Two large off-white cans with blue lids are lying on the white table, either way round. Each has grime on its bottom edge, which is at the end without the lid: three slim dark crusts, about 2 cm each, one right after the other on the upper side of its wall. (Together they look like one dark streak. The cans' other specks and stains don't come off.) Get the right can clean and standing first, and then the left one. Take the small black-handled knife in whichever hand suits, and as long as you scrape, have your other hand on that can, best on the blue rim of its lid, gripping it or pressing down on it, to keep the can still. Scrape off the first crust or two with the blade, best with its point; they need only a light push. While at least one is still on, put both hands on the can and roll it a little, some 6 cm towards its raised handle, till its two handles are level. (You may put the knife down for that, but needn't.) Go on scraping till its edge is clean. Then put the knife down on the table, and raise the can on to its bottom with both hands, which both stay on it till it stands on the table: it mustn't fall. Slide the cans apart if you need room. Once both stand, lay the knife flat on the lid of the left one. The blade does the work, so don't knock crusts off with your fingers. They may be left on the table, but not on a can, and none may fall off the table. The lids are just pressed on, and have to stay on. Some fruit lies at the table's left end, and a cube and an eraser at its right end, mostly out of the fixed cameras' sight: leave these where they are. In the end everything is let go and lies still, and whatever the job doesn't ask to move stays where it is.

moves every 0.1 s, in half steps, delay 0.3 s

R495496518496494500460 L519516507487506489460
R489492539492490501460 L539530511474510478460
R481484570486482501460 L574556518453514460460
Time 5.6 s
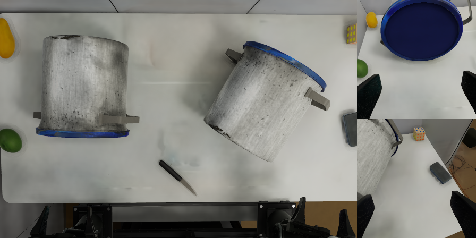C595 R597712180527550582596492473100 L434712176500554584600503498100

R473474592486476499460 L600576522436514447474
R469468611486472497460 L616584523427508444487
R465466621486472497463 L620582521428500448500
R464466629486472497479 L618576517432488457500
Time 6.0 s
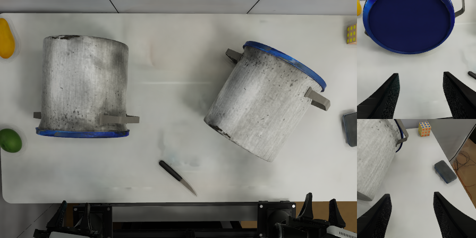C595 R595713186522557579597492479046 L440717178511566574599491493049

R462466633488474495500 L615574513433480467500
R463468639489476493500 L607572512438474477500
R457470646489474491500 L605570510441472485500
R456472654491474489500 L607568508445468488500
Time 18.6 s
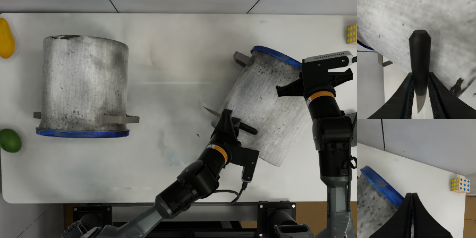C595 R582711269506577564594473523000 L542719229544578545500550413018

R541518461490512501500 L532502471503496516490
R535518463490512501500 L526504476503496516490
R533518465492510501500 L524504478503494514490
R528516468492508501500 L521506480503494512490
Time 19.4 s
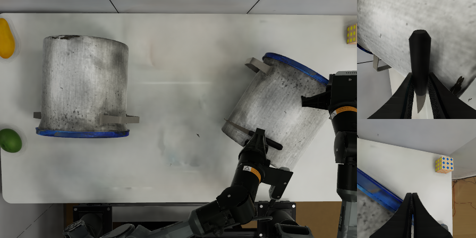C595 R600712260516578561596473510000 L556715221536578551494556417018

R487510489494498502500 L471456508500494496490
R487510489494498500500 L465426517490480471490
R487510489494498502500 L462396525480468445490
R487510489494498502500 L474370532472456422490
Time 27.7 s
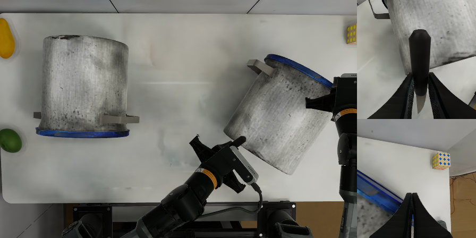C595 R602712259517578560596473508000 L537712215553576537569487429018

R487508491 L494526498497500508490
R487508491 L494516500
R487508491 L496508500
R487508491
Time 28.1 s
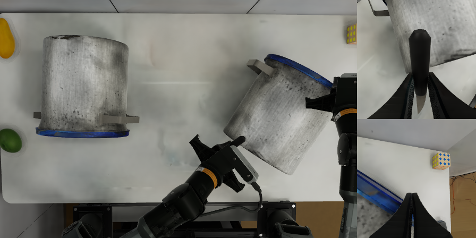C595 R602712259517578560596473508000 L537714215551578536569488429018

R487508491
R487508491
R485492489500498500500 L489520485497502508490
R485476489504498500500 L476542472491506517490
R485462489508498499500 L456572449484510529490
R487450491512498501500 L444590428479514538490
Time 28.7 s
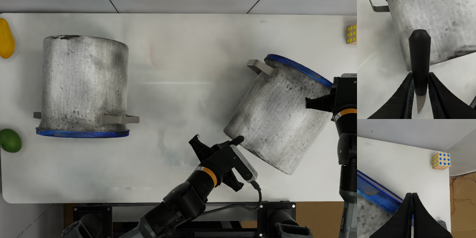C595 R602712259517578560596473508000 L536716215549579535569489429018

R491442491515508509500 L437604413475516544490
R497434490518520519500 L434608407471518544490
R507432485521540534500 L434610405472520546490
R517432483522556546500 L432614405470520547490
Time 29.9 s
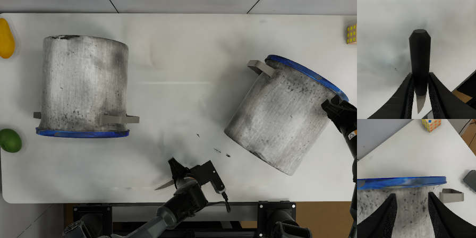C595 R606710244512586550581520445040 L508763184491600495553501415018

R540508475503584542500 L503522490494502506490
R540514475501584540500 L505518492494500504490
R538522479499584540500 L505512492
R539526481497586540500 L505506492
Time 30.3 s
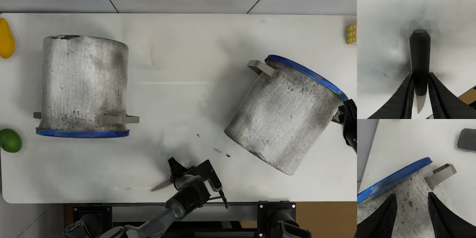C595 R611715236509591541539534415040 L506772181482598490551501414018

R535524487497582536500 L505502492498500500524
R533524491497578534500 L505502492498500500524
R528518498498568528500 L505502492498500500519
R526514502498558522500 L503500492
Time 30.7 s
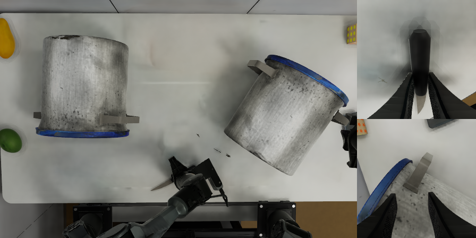C595 R615722230504595531488531406040 L506773181480597489551501414020

R521518512501536512500 L502472494502500494500
R518522521504520504500 L502442496505500486500
R516510523510508497500 L508422521516480473500
R518496525511504493500 L515418543525458464500
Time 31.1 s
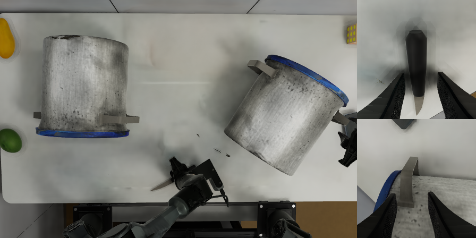C595 R618729227498597524450520415040 L506773180480597489551500414040

R518484527513504491500 L524428572529436456506
R518480525513504491500 L529434594530424449506
R518480525511502491500 L533438608528420444500
R520480525511502491500 L533438614526420442500
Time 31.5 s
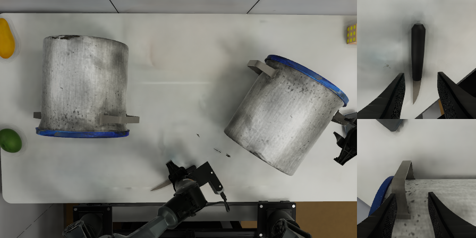C595 R617733226495598521446515417040 L508763182494600495561499420041

R516480521511502493500 L537438619523422438500
R513484515508500495500 L540436623523424436500
R507488509506500496500 L546434627523428430500
R504492504 L550432628520432426500
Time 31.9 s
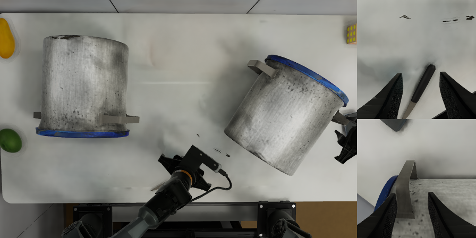C595 R618732228497597523445518418040 L514754198522597512587487452046

R502496502 L556430630518438422500
L563430632518444418500
L572436631513450413500
L580432630513456407500
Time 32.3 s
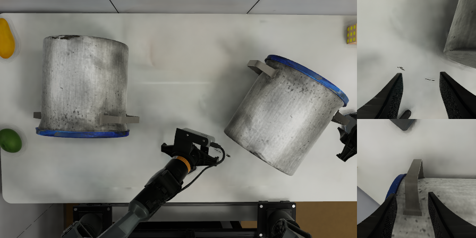C595 R620731230499597526445521419040 L522746217545582535589457485046

L586428626510468403500
L588426619512476401500
L581430608510484403500
L576434596511490407500
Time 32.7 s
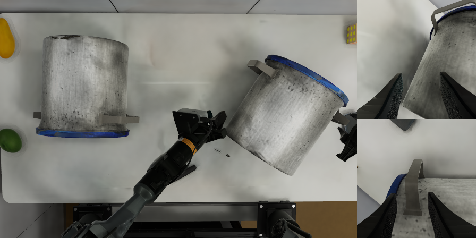C595 R620731230499596526445521419040 L534739237563554555562422505046

L560444578510496423500
L549452562509500439500
L536460543507502463500
L527468532506502479500
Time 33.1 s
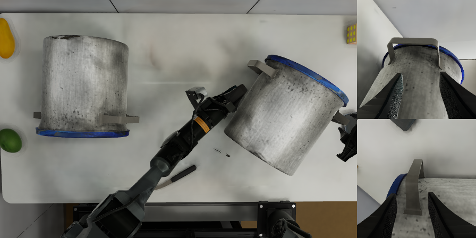C595 R620731230499596526446522419040 L548732254575516565516402506046

L514474519505502492500
L503478512506502496500
L498486506
L496488504
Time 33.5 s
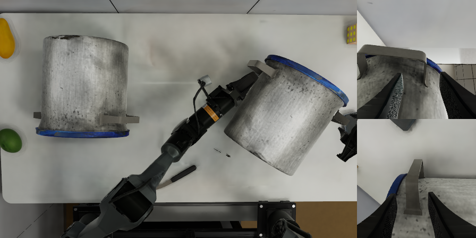C595 R620731230499596526446522419040 L554729261576500565496400505046

L494488506
L494488506
L496488504
L498490502
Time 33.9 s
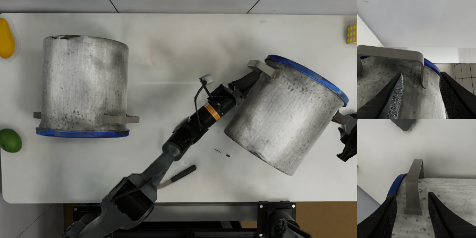C595 R620731230499596526446522419040 L555729262576499565496400504046

L500490500
L500492500
L500492500
L500492500
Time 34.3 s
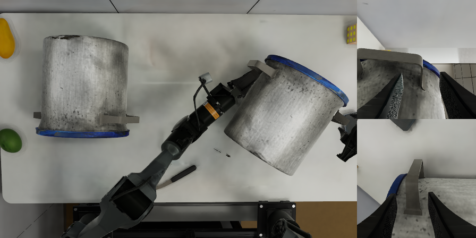C595 R620731230499596526446522419040 L554728262576499564496400503046

L500494500
L500494500
L500496500
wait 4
R500512502 L506496506
R502524506502500500500 L513496511
R502532506504502500500 L521500516496500504500
R500538506504502500500 L525514518493500509500
R498540506 L525528518491500509500
R499538508 L525532518492500507500
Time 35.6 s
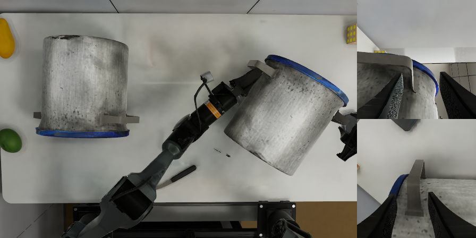C595 R620732230500596528445523420040 L556724264576495564493400501046

R497540508494498504500 L525528514496500504500
R494540506492498507500 L523526512500500502500
R494532506494498504500 L517526507
R496520506 L510524503
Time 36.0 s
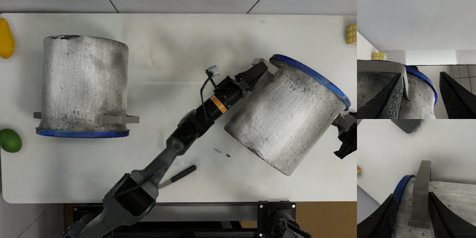C595 R621736231502596529444525421040 L559723267576497565494400502046

R496514506498498502460 L506522500498500504477
R496514506498498502460 L506522498498500504477
R501510508500498502474 L506522498498500504488
R500510506500500502479 L506522498
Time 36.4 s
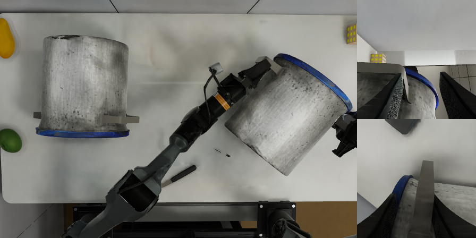C595 R621739231500596527444522420033 L561724269576496565493400501040

R500510506500500502479 L506520498
R500508504500500502479 L504514498
R500508504 L504514498
R500506502 L504514498
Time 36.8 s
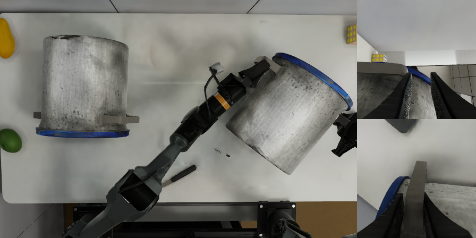C595 R620739231499596526445522419022 L561725269576496565494400501024

R500506500 L504516496
R500506500 L504516498
R500506500 L502514498
R500506500 L502514498
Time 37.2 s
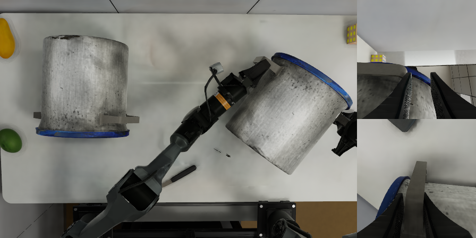C595 R620740232499596527446522419022 L561724269576495565493400500023

R500504500 L502514498
R500506500 L502512498
R500506500 L502512498
R500506500 L502512498
R500506500 L502512498
R500504500 L502512498
R500504500 L502510498
R500506500 L502510498
R500506500 L502510498
R500504500 L502508498
R500506500 L502508498
R500504500 L500508498
R500504500 L500506498
R500506500 L502506498
R500506500 L500506498
R500506500 L493504492
R500504500 L489502489
R500504498 L480506481
R502504498 L474506480
R500506498 L471508482498500502524
R500504498 L469468490508500493524
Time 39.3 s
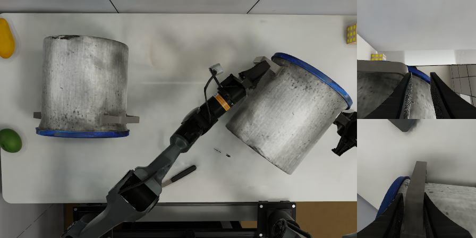C595 R620740232499596527446522419022 L561725268576496565494400501022

R498502498 L472428502515498485512
R498502496 L474406506519498480500
R498502496 L481394514520498478500
L483392517520496478500
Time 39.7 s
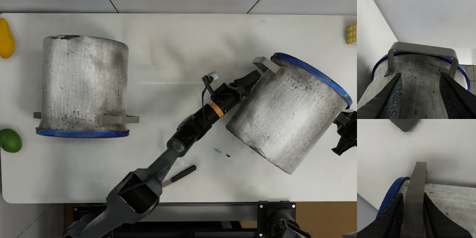C595 R620740232499596527447522418022 L558741262577511563504401511045

L486394521520496478500
L486394521521496480500
L488396521521496480500
L488396521521496480500
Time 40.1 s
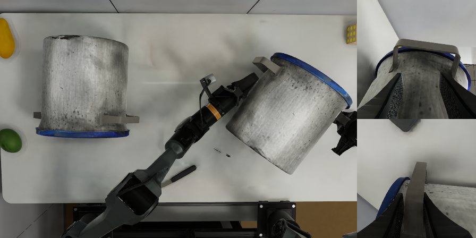C595 R620740232499596527446522418022 L557741261577510563504401511046

L489410519517498483500
L489438515511498487500
L493470511506498494500
L498492504
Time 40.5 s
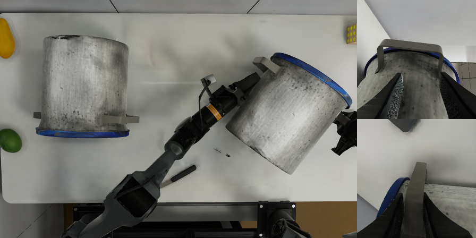C595 R620740232499596527446522419022 L557734261577504563500400506046

hold
L502504500
L502506498
L502506498
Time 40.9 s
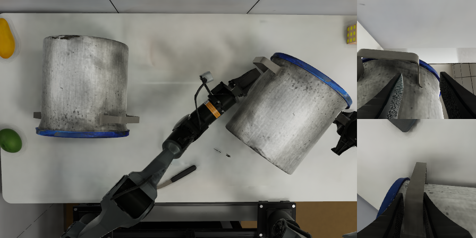C595 R620740232499596527446522419022 L555728263576498565495400502046

L502506498
L502506498
L502504500
L502504498
L502504498
L500504500
L500504498
L500504498
L502504500
L500504500
L500504498
L510504505498504500510
L523504512496506500510
L529504518494508502505
L528506520492508505500
L524506520494508504500
L522506520496506504500
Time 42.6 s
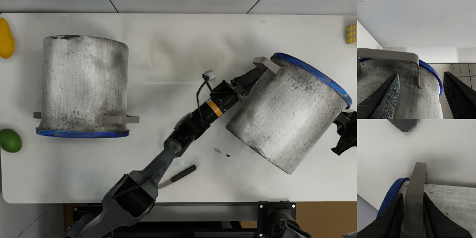C595 R620740232499596527446522419022 L557728264577498563495400504055

L520504521500504500500
L518504525504500498500
L514502523506500496500
L512502521506500496500
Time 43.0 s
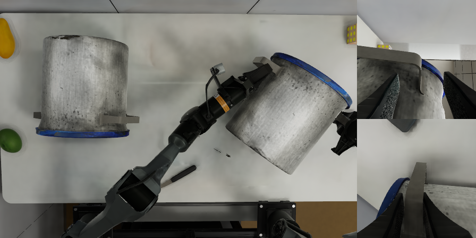C595 R620740232499596527446522419022 L563728266581501559496400507055

L505502514
L501500510
L496500506
L496500506
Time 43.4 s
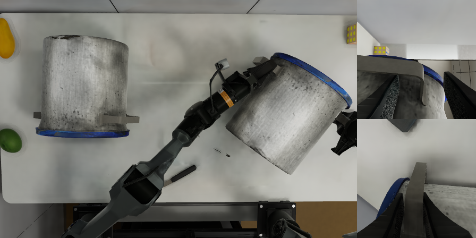C595 R620740232499596527445522419022 L566728269581498559494400505055

L496500506
L496500504
L496502504
L498500504
hold
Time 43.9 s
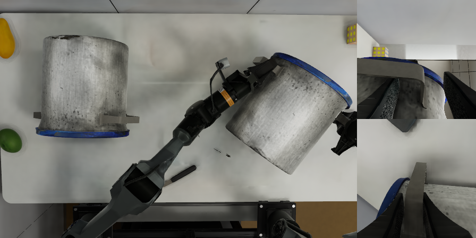C595 R620740232499596527445522419022 L566728270581497559493400504055

hold
hold
hold
L498500500500498500468
L498500500500498500468
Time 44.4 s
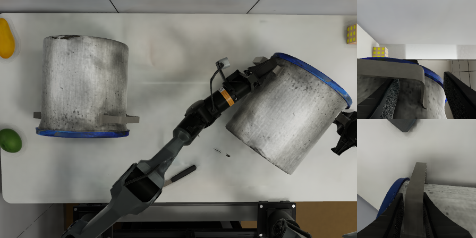C595 R620740232499596527445522419022 L566728270581497559493400504055

L500500500500500502481
R500498500
R502490500498508498490 L496482502
R502484500498514496490 L494462502500498500500
